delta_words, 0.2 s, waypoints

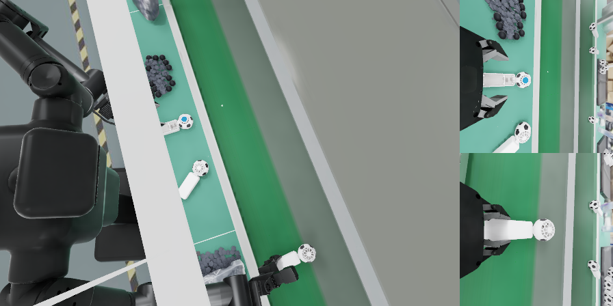R 202 1133 -158, 55 79 25, 40 1 -92, 48. L -286 1018 427, 56 81 18, 31 0 -95, 79. Camera 1158, 0 97 26, 100 0 0

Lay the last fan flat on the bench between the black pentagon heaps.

R left 23 up 50 away 12 tipright 1 close 21 L right 0 tipaway 0 open 1
